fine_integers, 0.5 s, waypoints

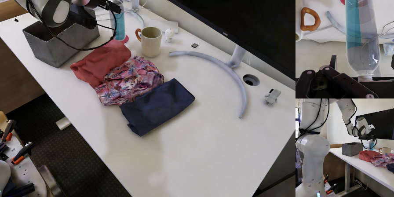R 700 152 172, 76 17 -63, -21 98 1, 88. Camera 232 -529 582, 46 44 -78, 72 -70 3
69962,15172,17170,-2278,22408,1283,8786

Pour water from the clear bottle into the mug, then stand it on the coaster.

65120,14162,18903,-2332,22596,1293,8810
